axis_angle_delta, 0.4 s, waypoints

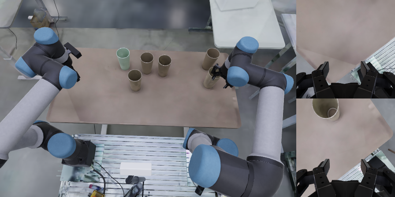R 342 -389 300, 0 1 -100, -67 -74 -1, 63. L 345 389 310, 1 -1 -100, -64 -77 0, 64. Camera -161 -7 1132, 43 0 -90, 3 -100 2

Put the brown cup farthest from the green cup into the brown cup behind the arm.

right position: 9.3 11.0 -3.1; rotation: 0.80 -0.60 -0.02 1.3; gripper: 3.2
left position: 6.4 -12.6 -3.6; rotation: -0.52 0.85 0.00 1.4; gripper: 3.2
